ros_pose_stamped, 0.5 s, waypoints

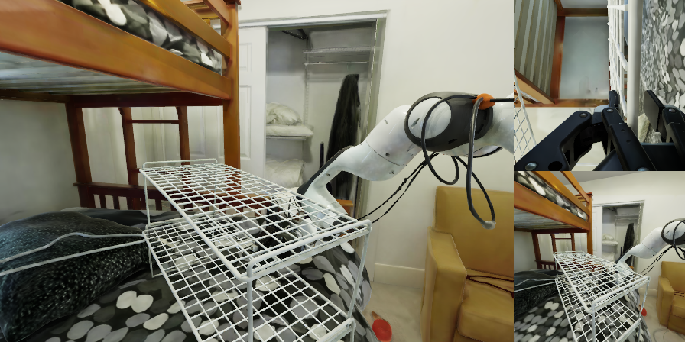R 575 254 205, -12 99 2, -3 2 -100, 27. Camera 69 523 562, 84 -49 -21, -50 -86 1
pose: {position: {x: 0.5750, y: 0.2535, z: 0.2046}, orientation: {x: -0.698, y: -0.033, z: 0.055, w: 0.713}}
gripper: {position: 0.0272}

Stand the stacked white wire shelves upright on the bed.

pose: {position: {x: 0.5859, y: 0.2509, z: 0.2098}, orientation: {x: -0.697, y: -0.035, z: 0.041, w: 0.715}}
gripper: {position: 0.0485}
